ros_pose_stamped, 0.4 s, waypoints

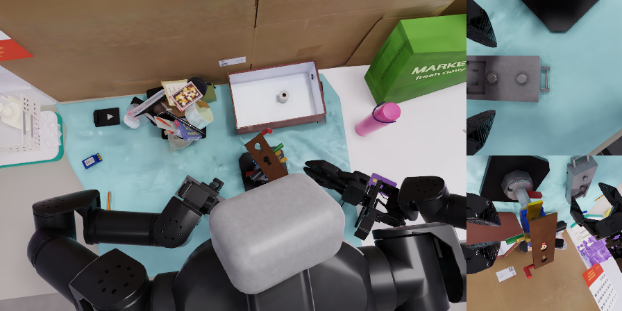R 233 -182 158, 55 80 -24, 49 -8 87, 21. L 170 116 61, -3 -3 -100, -77 63 1, 88. Camera 139 44 1116, 16 -2 -99, -12 -99 0
right_pose: {position: {x: 0.2327, y: -0.1818, z: 0.1580}, orientation: {x: 0.399, y: 0.678, z: 0.616, w: 0.044}}
right_gripper: {position: 0.0209}
left_pose: {position: {x: 0.1703, y: 0.1159, z: 0.0605}, orientation: {x: 0.427, y: -0.904, z: 0.007, w: 0.021}}
left_gripper: {position: 0.0876}

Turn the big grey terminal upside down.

right_pose: {position: {x: 0.2329, y: -0.1817, z: 0.1581}, orientation: {x: 0.399, y: 0.678, z: 0.616, w: 0.044}}
right_gripper: {position: 0.0221}
left_pose: {position: {x: 0.1692, y: 0.1123, z: 0.0243}, orientation: {x: 0.427, y: -0.904, z: 0.008, w: 0.020}}
left_gripper: {position: 0.0877}
